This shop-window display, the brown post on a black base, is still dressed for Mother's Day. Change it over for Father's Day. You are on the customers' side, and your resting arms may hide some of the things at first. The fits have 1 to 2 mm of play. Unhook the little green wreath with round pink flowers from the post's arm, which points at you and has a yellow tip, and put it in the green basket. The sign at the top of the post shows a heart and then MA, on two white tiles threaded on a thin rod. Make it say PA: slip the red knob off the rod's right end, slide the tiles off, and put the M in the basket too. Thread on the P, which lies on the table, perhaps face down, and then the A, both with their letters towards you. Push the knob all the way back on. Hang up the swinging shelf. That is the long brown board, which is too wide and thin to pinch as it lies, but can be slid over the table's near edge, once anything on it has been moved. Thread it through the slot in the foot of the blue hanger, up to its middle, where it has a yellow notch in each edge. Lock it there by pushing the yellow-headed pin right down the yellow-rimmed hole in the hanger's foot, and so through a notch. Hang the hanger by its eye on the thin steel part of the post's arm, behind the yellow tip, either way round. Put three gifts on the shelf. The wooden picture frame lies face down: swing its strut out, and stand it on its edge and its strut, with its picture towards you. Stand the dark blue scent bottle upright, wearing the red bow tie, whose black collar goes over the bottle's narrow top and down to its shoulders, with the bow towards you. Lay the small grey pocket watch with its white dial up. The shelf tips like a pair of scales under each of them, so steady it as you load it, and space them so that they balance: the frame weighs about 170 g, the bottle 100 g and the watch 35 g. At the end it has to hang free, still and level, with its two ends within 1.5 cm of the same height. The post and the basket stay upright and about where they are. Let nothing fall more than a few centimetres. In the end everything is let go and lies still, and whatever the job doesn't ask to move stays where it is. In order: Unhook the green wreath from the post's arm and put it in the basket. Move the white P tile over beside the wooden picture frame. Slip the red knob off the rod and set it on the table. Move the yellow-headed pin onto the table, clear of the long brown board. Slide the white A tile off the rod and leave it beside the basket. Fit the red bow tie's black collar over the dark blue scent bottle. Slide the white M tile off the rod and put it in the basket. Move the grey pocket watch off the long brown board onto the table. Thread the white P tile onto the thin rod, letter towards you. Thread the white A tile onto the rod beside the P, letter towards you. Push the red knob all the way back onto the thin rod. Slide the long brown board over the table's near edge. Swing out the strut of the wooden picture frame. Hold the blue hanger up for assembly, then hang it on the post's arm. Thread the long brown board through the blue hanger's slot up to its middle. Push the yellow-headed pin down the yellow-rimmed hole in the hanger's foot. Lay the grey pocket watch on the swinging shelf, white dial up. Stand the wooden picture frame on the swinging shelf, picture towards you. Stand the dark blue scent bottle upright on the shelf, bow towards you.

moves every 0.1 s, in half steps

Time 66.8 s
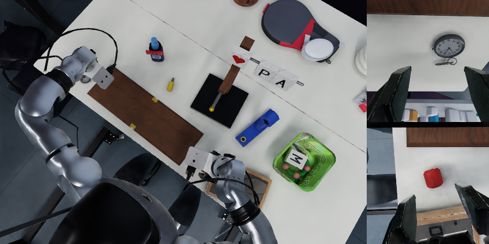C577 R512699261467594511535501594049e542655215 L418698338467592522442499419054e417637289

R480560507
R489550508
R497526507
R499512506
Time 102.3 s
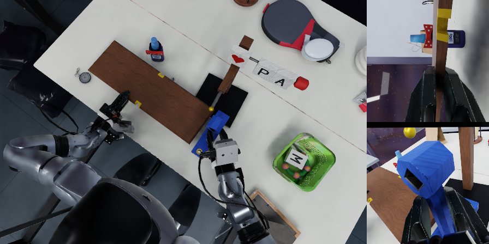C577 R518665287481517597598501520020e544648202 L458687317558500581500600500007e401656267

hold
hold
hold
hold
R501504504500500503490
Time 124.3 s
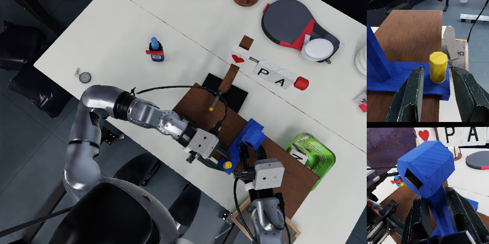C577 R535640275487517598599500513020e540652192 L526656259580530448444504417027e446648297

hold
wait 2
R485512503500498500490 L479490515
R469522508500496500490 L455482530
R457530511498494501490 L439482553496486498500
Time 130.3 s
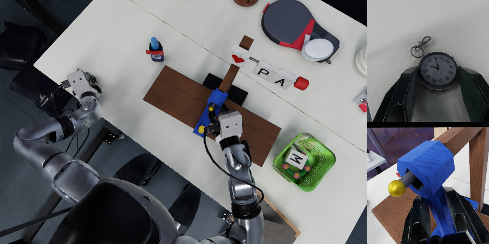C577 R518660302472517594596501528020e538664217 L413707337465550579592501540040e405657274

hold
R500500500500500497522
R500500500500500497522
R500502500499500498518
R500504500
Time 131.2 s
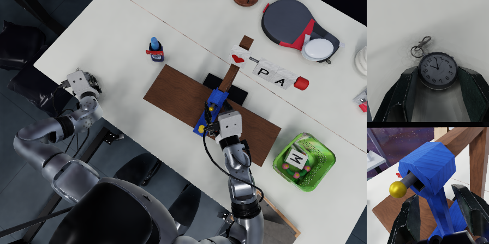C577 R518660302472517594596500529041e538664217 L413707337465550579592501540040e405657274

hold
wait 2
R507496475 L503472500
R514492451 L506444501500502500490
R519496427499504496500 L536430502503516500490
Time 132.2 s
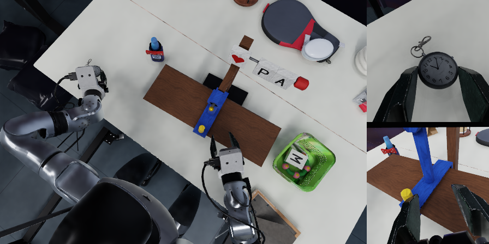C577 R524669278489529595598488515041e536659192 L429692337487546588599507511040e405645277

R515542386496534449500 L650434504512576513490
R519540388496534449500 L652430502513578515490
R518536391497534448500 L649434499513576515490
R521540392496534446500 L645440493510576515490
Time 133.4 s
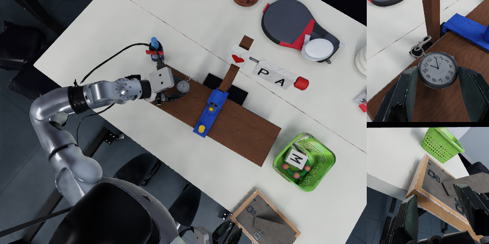C577 R538698217570517569549418471045e507651163 L501672314584551520519507402040e419647290

R503536424497504492500 L558506437482552506490
R503526439497502495500 L535520463490532503490
R507524444493502493500 L520528483497516500490
R514522451480508482500 L509518496500506497490
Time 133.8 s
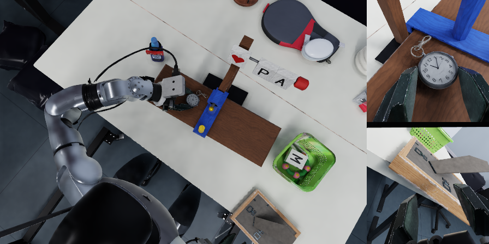C577 R542701209573511568541414470045e507653164 L506678307583555500501499400040e425650293

R519520457471514474500 L509496499503504493490
R523518467459522460500 L508482501503502493490
R529516475451528452500 L508482501504502495490
R525514480451526452500 L508482501504502495490
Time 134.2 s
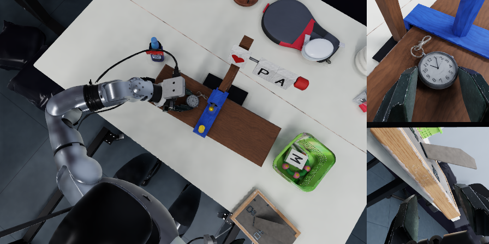C577 R548703206583503556514402484045e504659166 L506679307584555500500499400040e425651293

R517512483454522459500 L508482501504502495490
R504512482468514479500e477520509 L507486500
R496512483480506492500e481506501 L506488501
R491510487490500503500 L504492499
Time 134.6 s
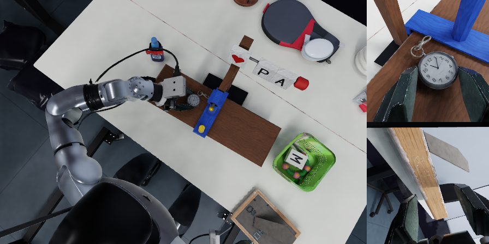C577 R551703205587496548497400497045e501663168 L507678307584554500500501400040e426650293

R489512488491500504500 L503494500
R486512488493500505500 L502496499
R486510488493500505500
R489508491496498505500
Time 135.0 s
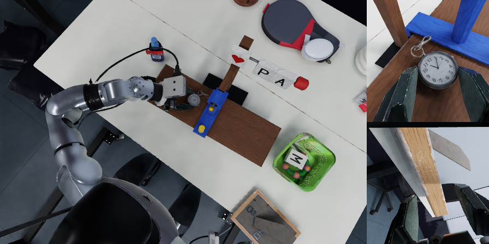C577 R550704204587499548499400500045e500663168 L507677307585553500499501400040e426650293

R492506496
R496502498
R499502498
hold
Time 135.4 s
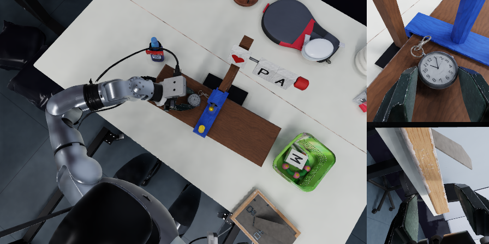C577 R550704204587500549500400500045e500663167 L507677307585553500499501400040e426650293

hold
hold
hold
R525500511 L498508501497500500490
R552500524 L498516501
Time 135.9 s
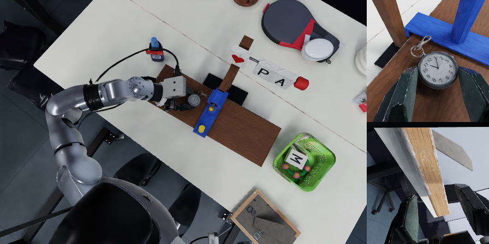C577 R552704205587499550499400500045e501663168 L507677307585553499499500400040e426650293

R556500527 L498518501
R547500518 L498518501
R527502507498504501460 L498516501498500501490
R516500501498504501460 L501514502
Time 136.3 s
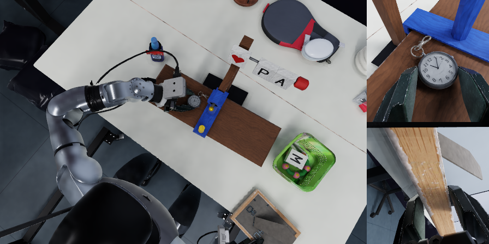C577 R558704209586500550499400500029e505665169 L507679307585552499499499400040e425652293

R506500498500504500468 L500510500
R504502499501502502474 L500510500
R504502499500502500474 L497508500498500501514
R504502499500502500474 L498506501498500501514
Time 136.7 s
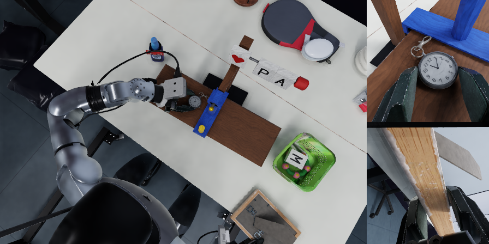C577 R558704209586499550499400500027e505665170 L508680307586552498499499400046e426652293

R504502499 L498506501498500501512
R503502498 L497506502
L497506500
L497504500
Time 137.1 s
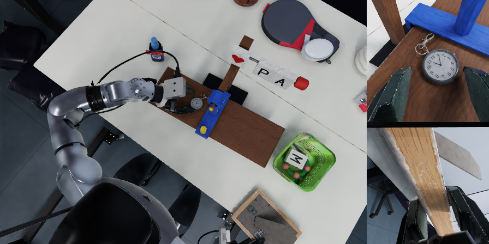C577 R559704209587499550499400500027e506665170 L508680307585552498499498400053e425652292

hold
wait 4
L477486502
L452472502
L442464512502494496500
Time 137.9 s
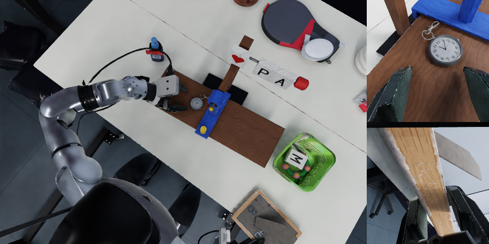C577 R559704209587499550499400499027e506665170 L501679309584554501501499400053e421649291

L449462514502490489500
L447474550510472476496
L439482583517456468500
L435484612524442461495
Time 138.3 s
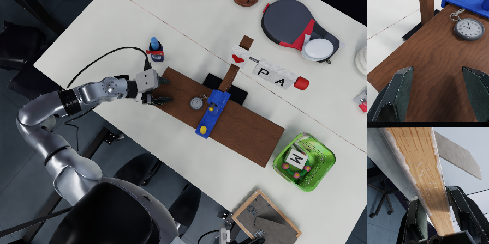C577 R559704209587499550499400499027e506665170 L489679318587546519520503402049e412646285

L430480629525436460500
L426478634519438464500
L423476636514444471500
L429478622500458483500e513530505
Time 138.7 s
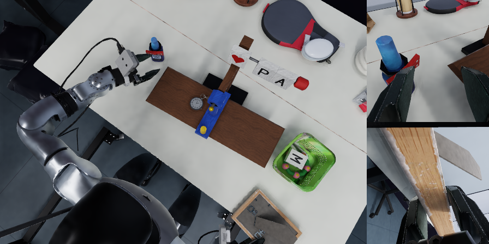C577 R559704209587499550499400499027e506665170 L477677340581526552553505415047e411650283

L438480606490470490500
L460484565489482495500
L478494531493490497500
L492502506
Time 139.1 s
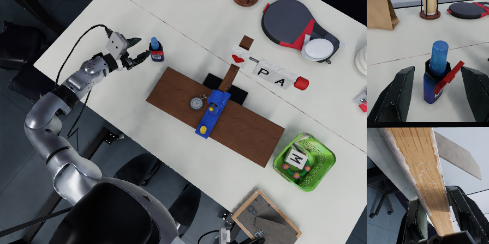C577 R559704209587499550499400499027e506665170 L470675351576526559561501421047e413652284

L497498502
hold
hold
hold
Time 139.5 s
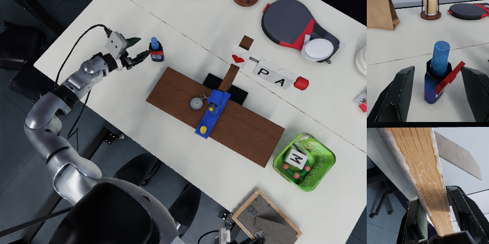C577 R559704209587499550499400499027e506665170 L470675351576526560562500421047e413652284

hold
hold
hold
L524506513505498504500
L547512525511494505500
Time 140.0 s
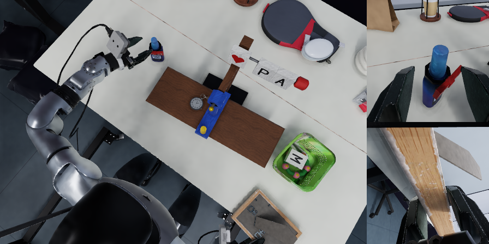C577 R559704209587499550499400499027e506665170 L473674352576524560562500422047e414653285

L546516531509496506500
L531526527503498508500
L511516519500498507460
L503512508500500507460
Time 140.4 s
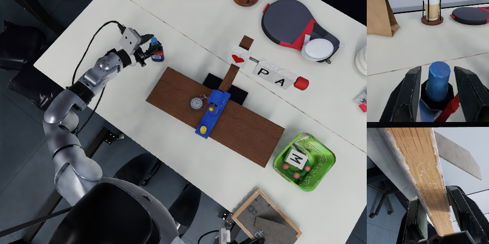C577 R559704209587499550499400499027e506665170 L479677356574524562564502423027e421657288

L500508500501500504467
L502504499502500503479
L502504499502500503480
L502504499502502503480
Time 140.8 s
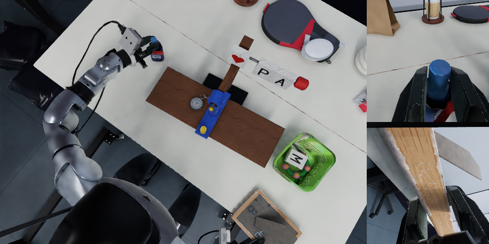C577 R559704209587499550499400499027e506665170 L479677356574524563564503423021e421657288

hold
hold
hold
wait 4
R501468502 L502482499
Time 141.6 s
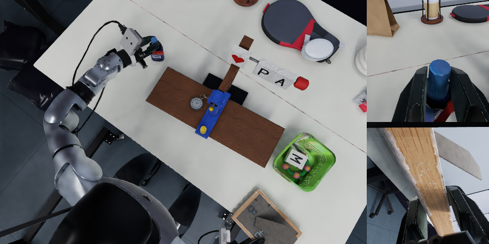C577 R559704209587500549500400500027e506664169 L479677356574524562563504423021e421657289

R500436503 L502462499
R507414524505500504490 L510444490499504498490
R521400557515498504490 L521426485503508493490
R535398590518500512490 L534412478504512492490
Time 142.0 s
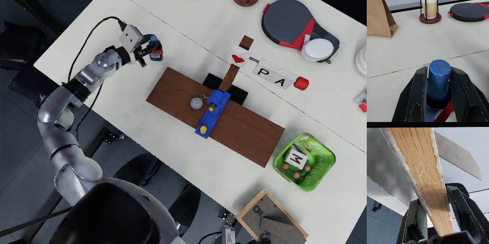C577 R561694211588507547507400503027e507657166 L480671354575528560561505421021e419653289

R541400606520502520490 L541412471504514492490
R544392621521500527490 L545412460503516493490
R541392623521498529490 L550412452503520493490
R516394619518486539490 L546414440503524493490
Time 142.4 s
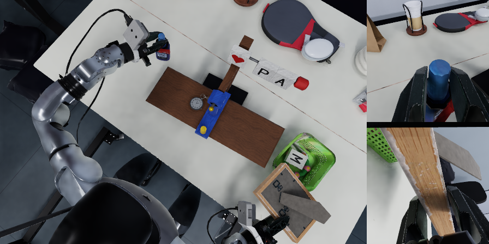C577 R569679230586521547527404495027e518656170 L487659348580528553553505416021e418647290

R488398611518474546490 L539420431501528494490
R456410597517452552490 L530428422501530494490
R465430564516462530490 L522444445501522492490
R479452532513476508490 L515464470501512492490
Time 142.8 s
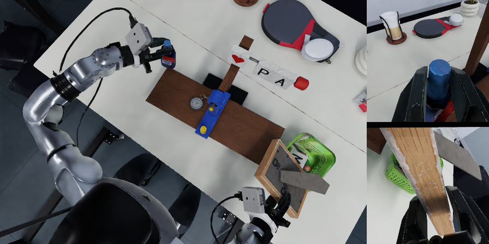C577 R564670243566542562555417497027e525654174 L491651338587528541541504409021e417643289

R496462518509492491490 L506476491503504493490
R498468514507494490490 L504478495503502493490
R499470513507496490490 L503478498503502493490
R498470514509496489490 L503478498503502493490
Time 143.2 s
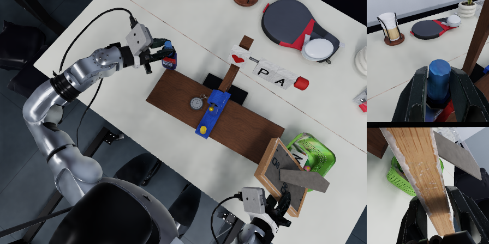C577 R564669244565541563555417497027e525654174 L492651337587528540541504409021e417643289

R499474513507496490490 L502482499504500495490
R499480508504498492490 L503486500
R499488506504498495490 L502490499
R496492505
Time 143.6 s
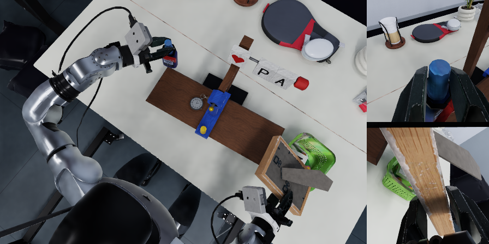C577 R564667244566538565552415496027e525654174 L492649337588525540541504409021e416642289

R495496503
R494498502
R494500502
R494500502
R494500502
R494500502
R495498503
R495498503
R495498503
R495498503
R488486514508486519490 L502494482500508500490
R481474526514472537490 L503488463498516501490
